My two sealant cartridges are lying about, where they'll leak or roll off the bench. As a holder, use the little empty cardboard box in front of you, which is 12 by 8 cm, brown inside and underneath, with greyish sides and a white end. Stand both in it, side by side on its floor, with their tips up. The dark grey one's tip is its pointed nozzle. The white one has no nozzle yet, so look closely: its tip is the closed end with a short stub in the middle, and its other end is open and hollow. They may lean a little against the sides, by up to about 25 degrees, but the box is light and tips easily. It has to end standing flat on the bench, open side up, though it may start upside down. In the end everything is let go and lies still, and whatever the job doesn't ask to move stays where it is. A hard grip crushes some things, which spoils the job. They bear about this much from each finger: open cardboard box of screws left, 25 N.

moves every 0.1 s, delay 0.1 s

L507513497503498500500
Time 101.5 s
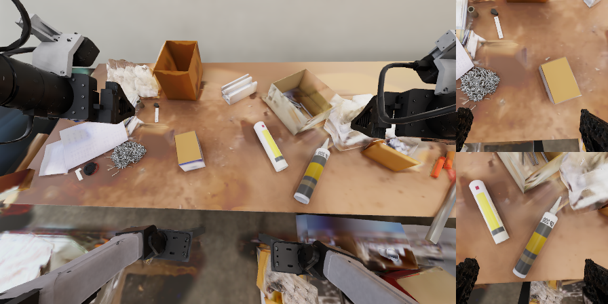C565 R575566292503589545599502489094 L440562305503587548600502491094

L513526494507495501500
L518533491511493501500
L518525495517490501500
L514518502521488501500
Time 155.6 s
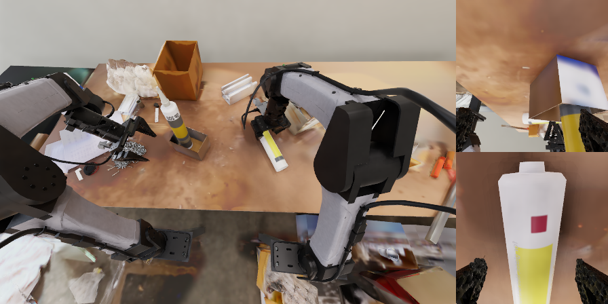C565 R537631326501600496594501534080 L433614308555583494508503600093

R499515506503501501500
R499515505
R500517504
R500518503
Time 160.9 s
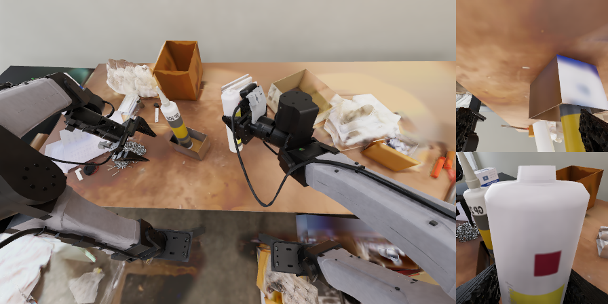C565 R495588320423522560563509577047 L433614308555583494508503600093

R459441489521495512490
R461441493519498511490
R461439498518500511490
R463437501518501511490
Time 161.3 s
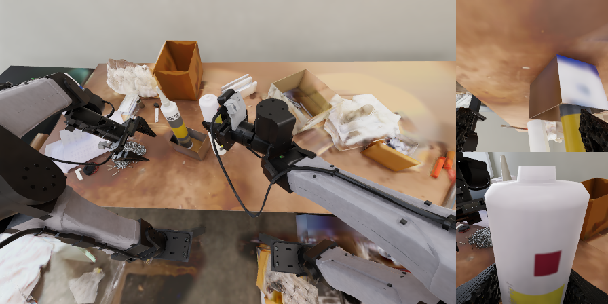C565 R482587316419519556558507581047 L433614308555583494508503600093

R466437503518501512490
R472440505517501512490
R476443507516502512490
R479443506515501512490
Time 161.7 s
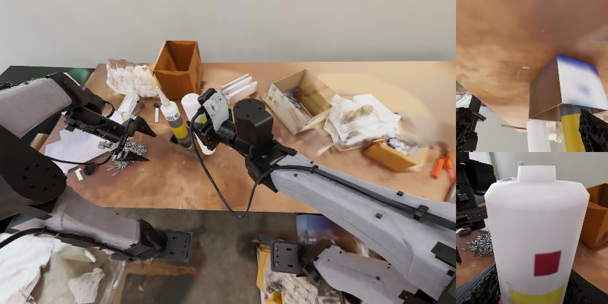C565 R474586316420519556558505581047 L433614308555583494508503600093

R481442506516500512490
R482441505516500512490
R482442505515499512490
R483443505515499512490
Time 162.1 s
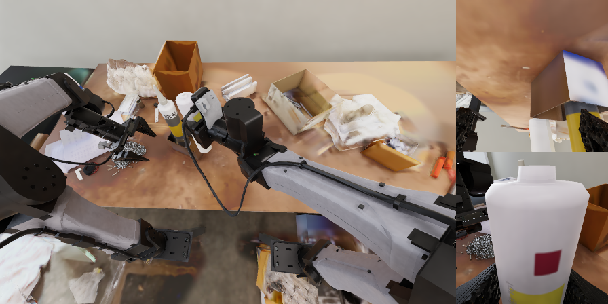C565 R471586317420519557559505580047 L433614308555583494508503600093

R482444505515499512490
R483445504515499512490
R484445502515499512490
R487444501515498512490
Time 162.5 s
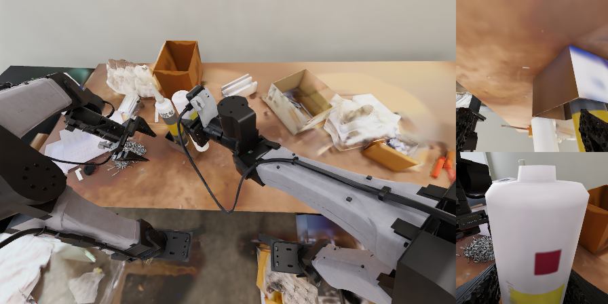C565 R468587319421519558560504580047 L433614308555583494508503600093

R489442501515498513490
R490442501515498513490
R490442500515498513490
R490442500515498513490
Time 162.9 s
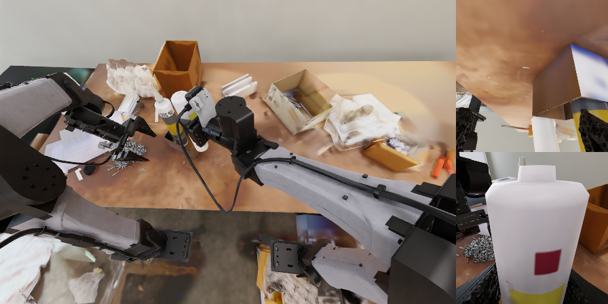C565 R468586319421519558559504580047 L433614308555583494508503600093

R491444500515498512490
R494452500513499511490
R498463499511499509490
R501477498507500506490
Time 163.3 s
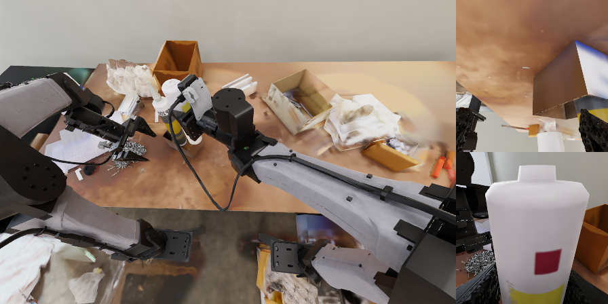C565 R465576320419507558558501581046 L433614308555583494508503600093

R502487498504500503490
R502492498502500502490
R502495498
R502497498
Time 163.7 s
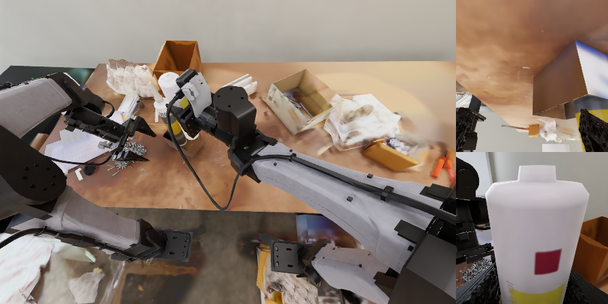C565 R465573320419503558558500581046 L433614308555583494508503600093

R502498498
R502498498
R502499498
R501502499
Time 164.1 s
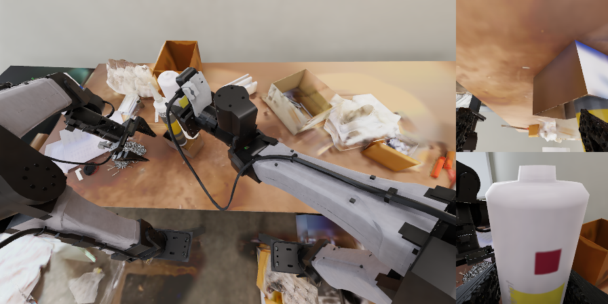C565 R465571320419502558558499581046 L433614308555583494508503600093

R501505500
R500506500
R500506500
R500506500
R495509501
R490511502
R484514504
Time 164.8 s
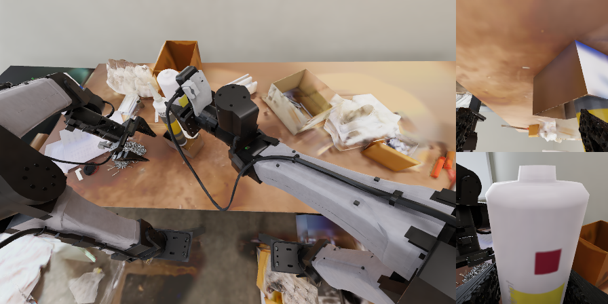C565 R465571319418502558558499582046 L433614308555583494508503600093

R481516506
R479518510
R479516513
R482510513
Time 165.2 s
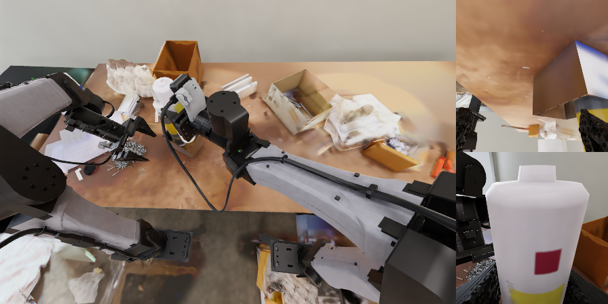C565 R459577319418505556557500582046 L433614308555583494508503600093

R485506512502502502490
R490506511502502502490
R492507510502502502490
R493508509
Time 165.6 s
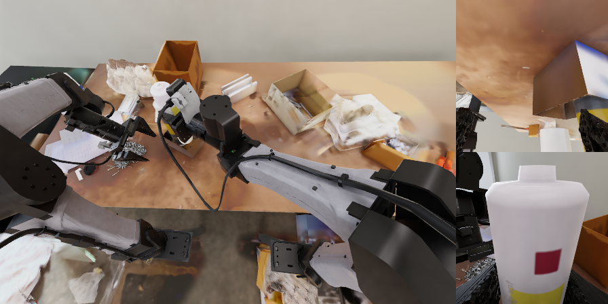C565 R458579320418504557557500582046 L433614308555583494508503600093

R494510508
R494513507
R495516507
R495517506
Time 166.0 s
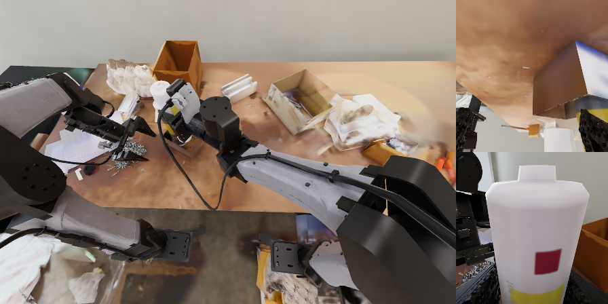C565 R457578320418501557557499582046 L433614308555583494508503600093

R496517506
R496516506
R496516505
R496517505498501498490
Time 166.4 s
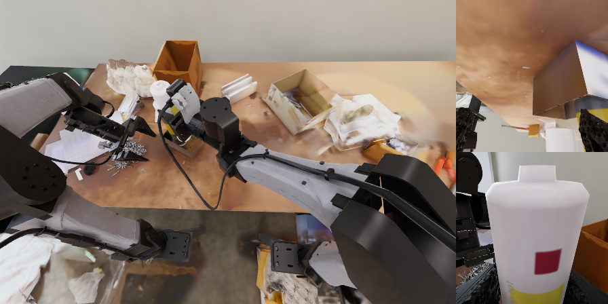C565 R457578321418500557557499582046 L433614308555583494508503600093

R496517505498501498490
R497516505498501498490
R498509503
hold
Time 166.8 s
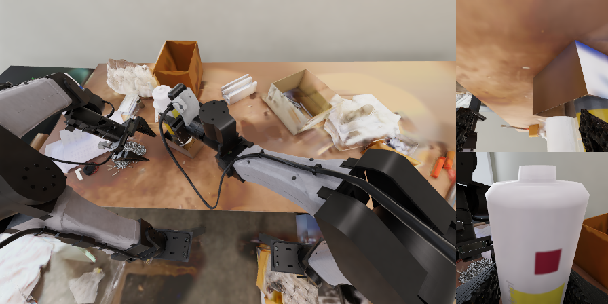C565 R456584322418504558558500582046 L433614308555583494508503600093

R500496500
R500495500
R500496500
R500496500
R500496500
R500496500
R500497500
R500497500
R500497500
R500501500
R501506500
R501512501
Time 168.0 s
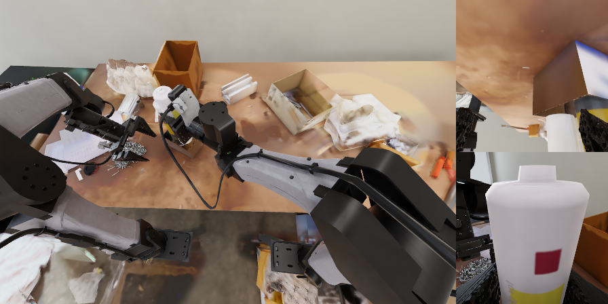C565 R456583322419502558558500581046 L433614308555583494508503600093

R501519501
R501529500
R502537500497500497490
R503540499497500497490
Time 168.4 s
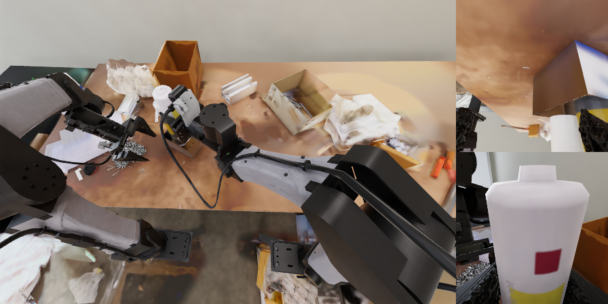C565 R456585322419500558558499581046 L433614308555583494508503600093

R502539499497500497490
R503537499
R503533499
R503527498
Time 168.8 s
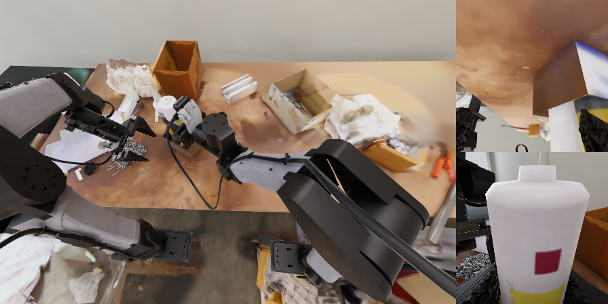C565 R456593322419501558558499581046 L433614308555583494508503600093

R503525498
R503523498
R503524498
R504525498498500498490
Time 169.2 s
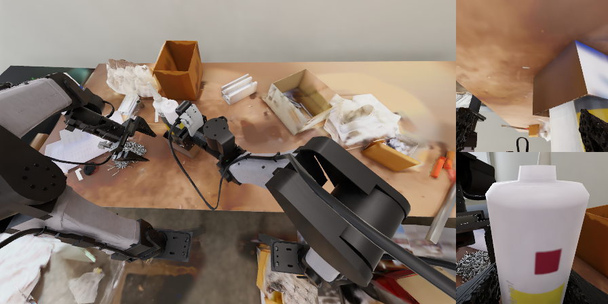C565 R456595322418500558558499581046 L433614308555583494508503600093

R504526498497500498490
R504526498497500498490
R504526498497500497490
R504524498497500497490
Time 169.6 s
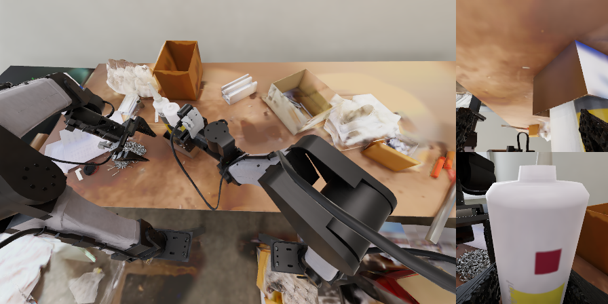C565 R456598322418499558558499582046 L433614308555583494508503600093

R504521498497500497490
R504519498497500497490
R504519498497500497490
R504519498497500497490
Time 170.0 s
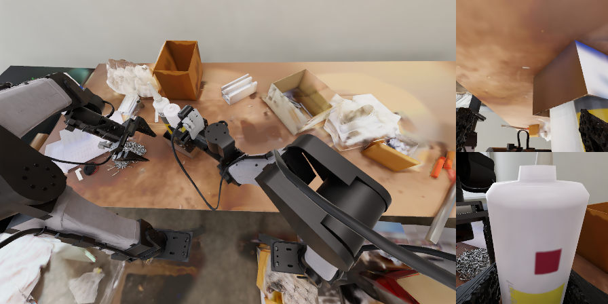C565 R456599322418499558558499582046 L433614308555583494508503600093

R503518498497500497490
R502513499498500498490
R501505500
R501502500
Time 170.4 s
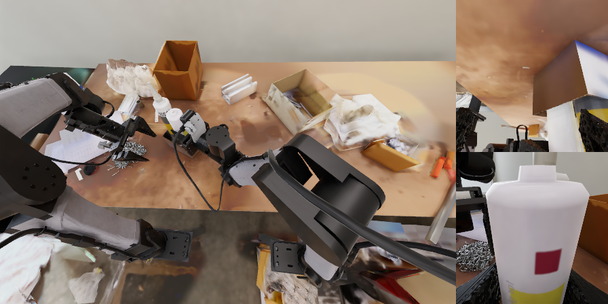C565 R457603322418502558558499582046 L433614308555583494508503600093

R501502500
R501502500
R501502501
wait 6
R500503500
R500504500
R500504500499500499535
R500504500499500499535
R500505500498500498522
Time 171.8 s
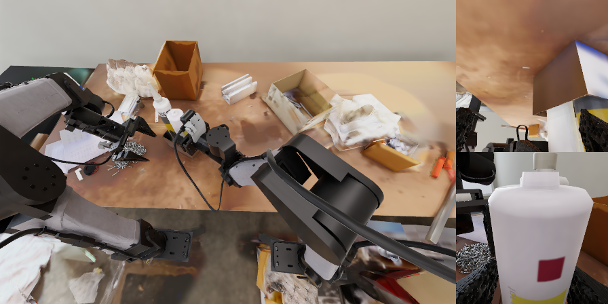C565 R457601322418499558558499582080 L433614308555583494508503600093

R500509500497500497500
R500510500497500497500
R500510500497500497500
R508506495497500497500
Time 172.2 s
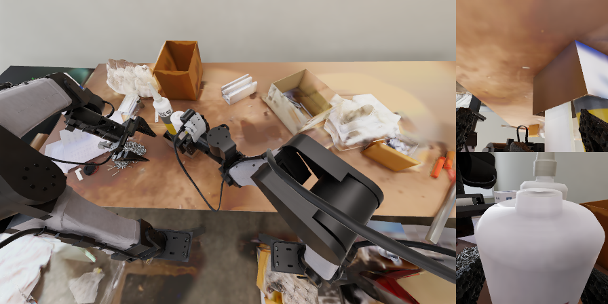C565 R457601322418499558558499582080 L433614308555583494508503600093

R516502489497500497500
R525497483497500497500
R529482481
R532470480
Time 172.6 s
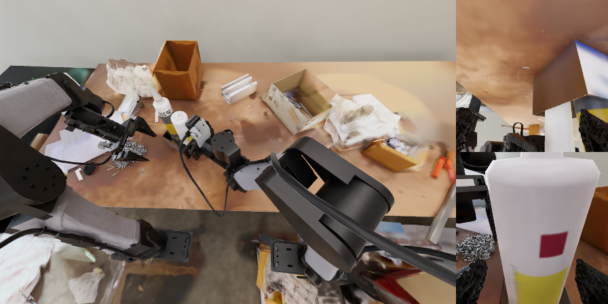C565 R464603317419504559559500581080 L433614308555583494508503600093

R530470479
R527478479
R516487485
R513492487
